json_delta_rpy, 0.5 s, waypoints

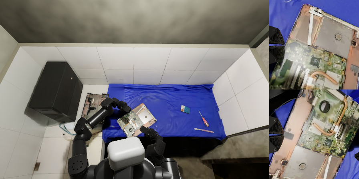R 328 -145 64, 42 25 -87, 82 -53 24, 0. L 519 17 65, 2 -43 -90, -82 51 -26, 0. Camera 80 -48 1343, 47 1 -88, 2 -100 0

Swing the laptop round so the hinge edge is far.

{"right": {"position": {"x": -5.1, "y": -2.0, "z": 0.3}, "rotation": {"roll": 0.7, "pitch": 0.2, "yaw": -1.5}}, "left": {"position": {"x": 12.3, "y": 4.9, "z": 1.6}, "rotation": {"roll": 0.6, "pitch": -0.5, "yaw": -1.2}}}
